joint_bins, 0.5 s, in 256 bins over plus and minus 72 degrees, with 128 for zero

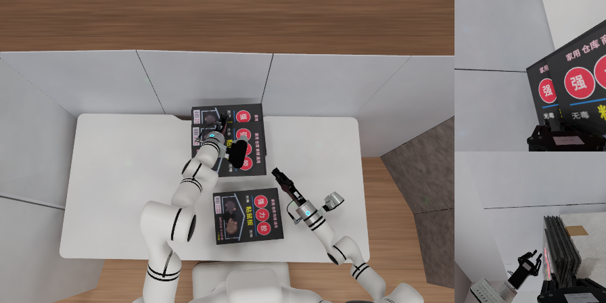R joints 2 92 -135 -91 32 -28 92, 404 -103 259, 80 61 0, 0 0 -100, 26. L joints -120 -80 45 -75 -159 -7 250, 588 62 285, 71 -22 -67, -64 20 -75, 19. Camera 184 62 1372, 26 0 -97, -2 -100 0

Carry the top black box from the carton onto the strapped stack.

128 129 128 128 128 128 128 107 148 155 139 74 161 54 139 106
